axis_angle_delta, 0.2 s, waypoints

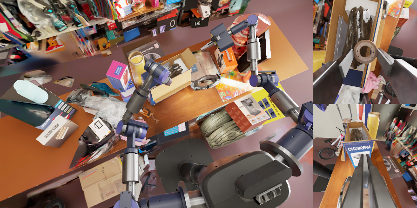R 669 -291 411, 6 87 -49, 100 -7 0, 0. L 586 17 413, 12 -33 -94, -94 -33 -1, 46. Camera 156 256 1472, 27 -12 -96, -40 -92 0

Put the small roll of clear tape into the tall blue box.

right position: 0.1 -0.1 0.0; rotation: -0.56 0.66 -0.49 0.6
left position: 4.8 -0.1 -4.7; rotation: 0.21 0.06 0.98 1.7; gripper: 3.2
